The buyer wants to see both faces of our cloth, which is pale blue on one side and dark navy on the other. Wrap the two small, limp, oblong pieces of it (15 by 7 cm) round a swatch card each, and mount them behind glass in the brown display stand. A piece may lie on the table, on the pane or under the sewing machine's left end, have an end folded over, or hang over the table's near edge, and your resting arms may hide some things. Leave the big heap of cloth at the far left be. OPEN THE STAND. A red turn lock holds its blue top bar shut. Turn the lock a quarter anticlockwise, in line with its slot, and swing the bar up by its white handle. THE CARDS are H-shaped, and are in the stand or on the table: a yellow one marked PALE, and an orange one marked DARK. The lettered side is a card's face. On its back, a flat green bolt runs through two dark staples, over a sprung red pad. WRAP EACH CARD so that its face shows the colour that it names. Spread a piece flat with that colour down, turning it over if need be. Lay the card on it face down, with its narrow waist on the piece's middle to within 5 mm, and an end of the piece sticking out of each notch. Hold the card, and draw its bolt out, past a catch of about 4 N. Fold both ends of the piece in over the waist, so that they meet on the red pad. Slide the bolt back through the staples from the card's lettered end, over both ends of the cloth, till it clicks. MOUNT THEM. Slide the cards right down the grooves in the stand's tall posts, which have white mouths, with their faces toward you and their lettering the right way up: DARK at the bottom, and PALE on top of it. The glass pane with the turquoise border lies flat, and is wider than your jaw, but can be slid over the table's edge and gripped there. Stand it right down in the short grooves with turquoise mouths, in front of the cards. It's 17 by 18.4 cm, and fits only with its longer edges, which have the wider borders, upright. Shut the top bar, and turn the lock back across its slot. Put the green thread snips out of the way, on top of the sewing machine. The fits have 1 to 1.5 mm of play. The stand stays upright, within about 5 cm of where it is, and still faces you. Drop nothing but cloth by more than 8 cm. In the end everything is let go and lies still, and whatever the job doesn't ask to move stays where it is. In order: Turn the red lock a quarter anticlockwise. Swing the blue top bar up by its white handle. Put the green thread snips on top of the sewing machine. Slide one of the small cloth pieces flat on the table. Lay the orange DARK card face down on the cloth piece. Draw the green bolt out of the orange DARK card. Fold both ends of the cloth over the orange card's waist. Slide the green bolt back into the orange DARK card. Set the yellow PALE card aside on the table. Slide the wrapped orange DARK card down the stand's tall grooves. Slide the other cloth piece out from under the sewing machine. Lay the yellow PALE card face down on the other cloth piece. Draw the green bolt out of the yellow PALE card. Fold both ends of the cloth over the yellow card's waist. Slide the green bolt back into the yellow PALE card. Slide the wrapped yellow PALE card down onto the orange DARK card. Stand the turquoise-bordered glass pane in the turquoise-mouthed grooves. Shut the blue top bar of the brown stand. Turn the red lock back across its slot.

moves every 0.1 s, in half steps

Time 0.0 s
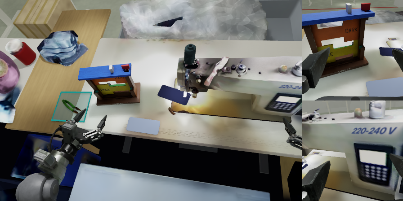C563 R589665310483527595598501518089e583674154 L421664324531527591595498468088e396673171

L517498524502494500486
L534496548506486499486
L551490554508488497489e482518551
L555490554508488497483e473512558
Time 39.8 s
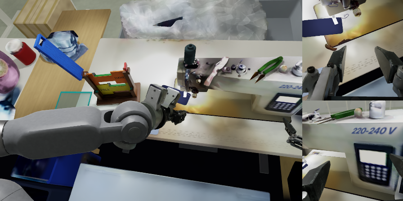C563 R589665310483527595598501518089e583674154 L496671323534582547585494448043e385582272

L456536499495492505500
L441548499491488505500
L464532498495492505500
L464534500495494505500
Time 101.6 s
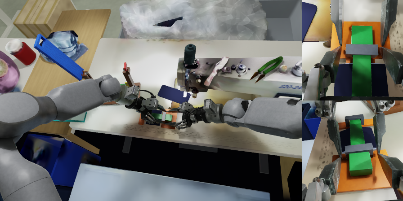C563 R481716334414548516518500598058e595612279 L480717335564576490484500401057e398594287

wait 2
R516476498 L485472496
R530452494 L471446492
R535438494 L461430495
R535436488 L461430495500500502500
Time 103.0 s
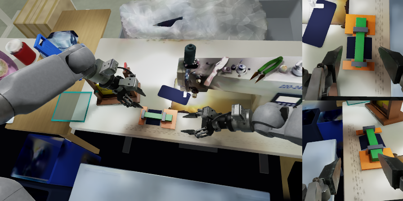C563 R499695317414548516518500598058e615596259 L461684340551586493488499401054e392574273

R527474458 L470452516501498510500
R534468449e548490432 L463434527503496512500
R520478467e533498454 L476460519503498508500
R505488489 L474464515501498510495
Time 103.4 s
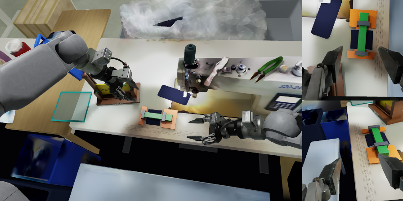C563 R504691310414548516519500598058e621594251 L456674343545589495490499401054e392569270

R498496498 L465454514499498512495
L461436527504496514500
L452444532504494518500
L448452533502494520500
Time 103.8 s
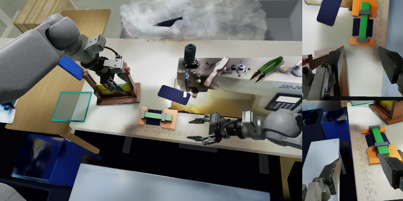C563 R504691310414548516519500598058e621594251 L449665346537593496492499400050e395565269

L453462530502496516500
L448474533504496518500
L436482536503494522500
L444486533502494520500
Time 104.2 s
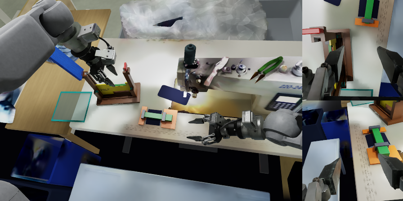C563 R504690310414548516518500598058e621594251 L437658353523597499495500400050e400561270

L444496535502494520500
L436510534501494522500
L436514534501494522500
L458510521502496514500
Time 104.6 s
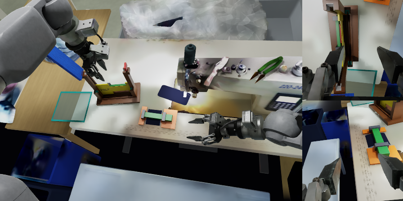C563 R504690310414548516518500598058e621594251 L426659360509600501499501400050e406561274

L468508516501496512500
L466508518501496512500e528496513
L466510518501496512500e530498514
L467510514501498510500
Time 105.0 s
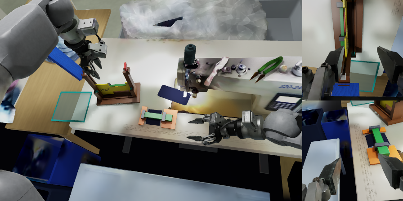C563 R504690310414548516518500598058e621594251 L420660363502600502501502400050e410561276

L475508511499498508500
L481506510499498506500
L483506508501498506500
L481506506501498506500
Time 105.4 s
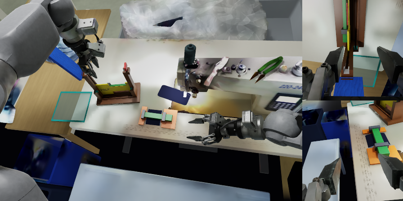C563 R504690310414548516518500598058e621594251 L417661365498600502502502400050e411562277

L485506506e519498506
L485506506501500506500e521498507
L484504504
L492502501
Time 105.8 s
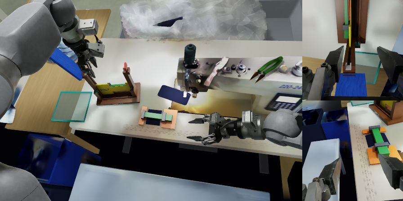C563 R504690310414548516518500598058e621594251 L415661366495600503502503400050e414561278

hold
hold
hold
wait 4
L499518524500498500500
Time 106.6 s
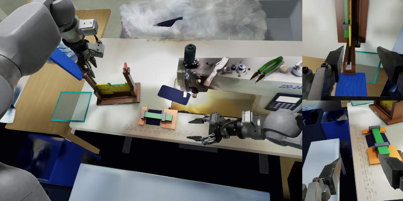C563 R504690310414548516518500598058e621594251 L414662367495600503502503400050e414562279

L498536549500496500500
L498538547
L497548527
L499560510
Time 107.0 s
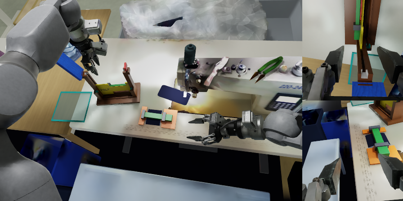C563 R504690310414548516518500598058e621594251 L414670374494600503503504400050e417570285

L502560500
L501564494
L502570498
L501564494
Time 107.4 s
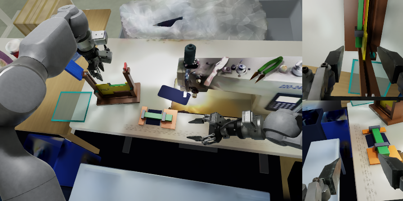C563 R504690310414548516518500598058e621594251 L414682374494600503503503400050e416575288

L501564494
L502566498
L500564496
L499554494
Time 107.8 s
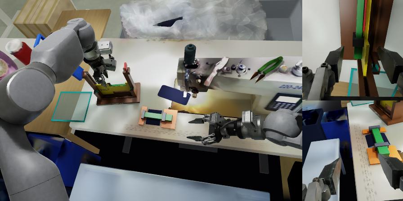C563 R504690310414548516518500598058e621594251 L414694374494600503503503400050e417581291

L500544498
L500538500
L500532500
L502524500
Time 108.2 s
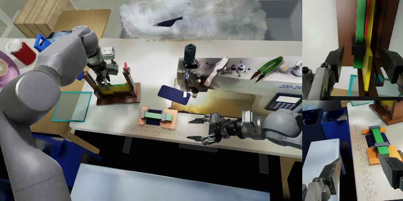C563 R504690310414548516518500598058e621594251 L414701374494600503503503400050e417584292

L502520500
L502518500
L502516500
L502516502
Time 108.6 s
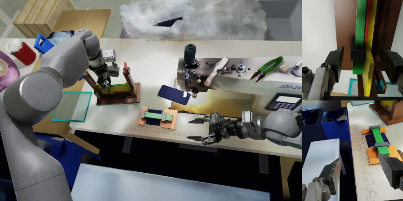C563 R504690310414548516518500598058e621594251 L414704374494600502503503400050e417586293

L502516502
L502512502
L502506502
hold
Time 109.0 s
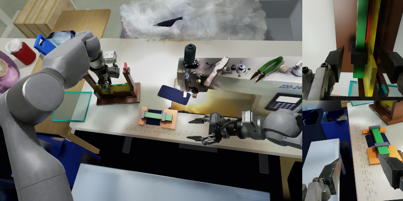C563 R504690310414548516518500598058e621594251 L413707374494600502504503400050e417587293

hold
hold
hold
L502500500500498498460
L502500500500498500460
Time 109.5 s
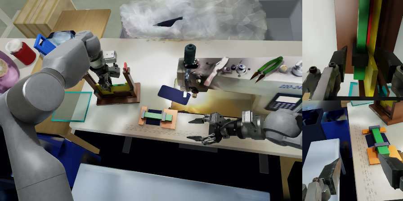C563 R504690310414548516518500598058e621594251 L414707374495600503504503400033e417588293

L498500498500500500460
L498500498500500500476
L500500498500500500476
L500500498500500500476
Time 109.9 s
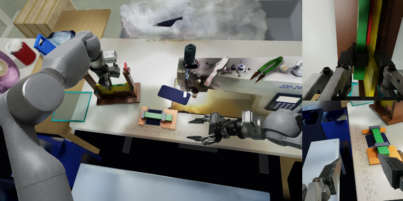C563 R504690310414548516518500598058e621594251 L414707374495600503504503400025e417588293

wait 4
L498496502
L499492504
L499484504
L499480504
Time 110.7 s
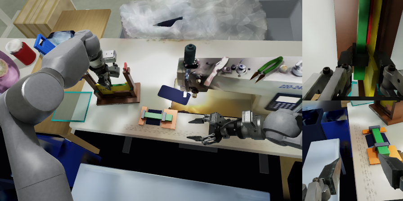C563 R504690310414548516518500598058e621594251 L414705374495600502504502400025e417587293

L501476506
L500476504
L500476504
L500476504
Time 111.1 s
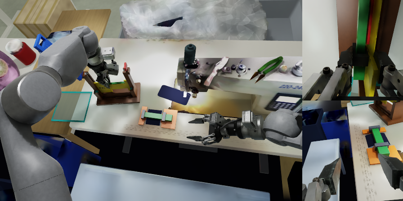C563 R504690310414548516518500598058e621594251 L414701374495600502504502400025e417585292

L499476504
L499476504
L500476504
L500476502
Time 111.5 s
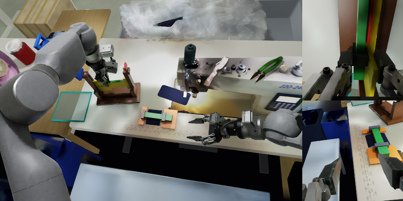C563 R504690310414548516518500598058e621594251 L414698374495600502504502400025e416583292

L498476502
L499476504
L499476504
L500476504
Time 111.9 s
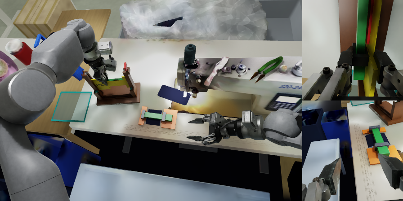C563 R504690310414548516518500598058e621594251 L414694374495600502504502400025e416581291

L500474504
L500476504
L499476504
L498476502
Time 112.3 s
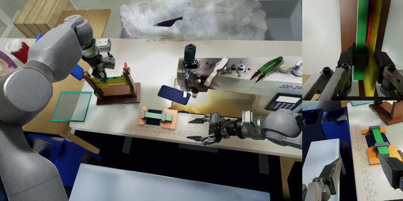C563 R504690310414548516518500598058e621594251 L414690374495600502504502400025e416579290

L499476504
L499476504
L500476504
L499474504
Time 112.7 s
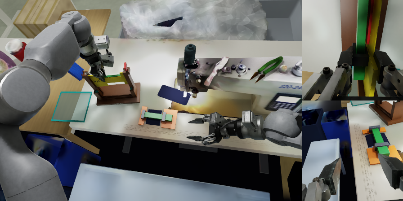C563 R504690310414548516518500598058e621594251 L414686374495600502504502400025e416577289

L499474504
L499476504
L499476504
L499474504
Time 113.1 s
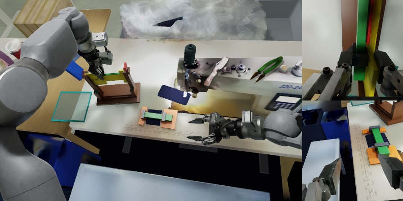C563 R504690310414548516518500598058e621594251 L414682374495600502504502400025e416575288

L499472504
L499472504
L499474504
L499474504
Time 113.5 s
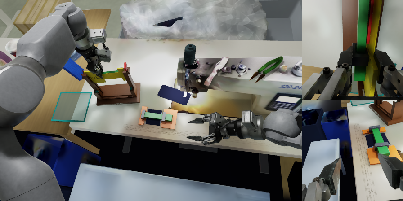C563 R504690310414548516518500598058e621594251 L414678374495600502504502400025e416574287

L499474504
L499474504
L499474504
L499474504
